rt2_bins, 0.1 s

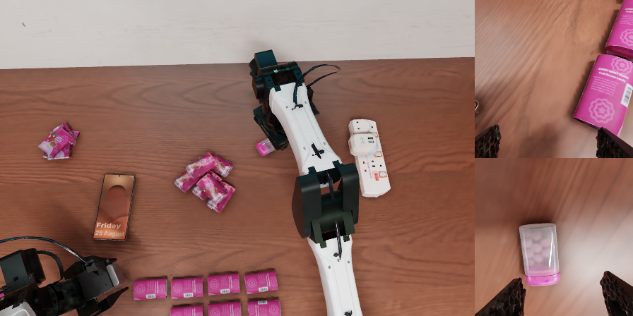R 492 -157 76, 4 -11 -99, -88 -48 2, 54. L 184 203 58, 37 -61 -70, -90 -43 -10, 60. Camera 53 -43 920, 42 -2 -91, -3 -100 0

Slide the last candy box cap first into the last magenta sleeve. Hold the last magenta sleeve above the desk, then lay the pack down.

0 129 129 125 129 127 128 107 132 139 129 127 125 159 93
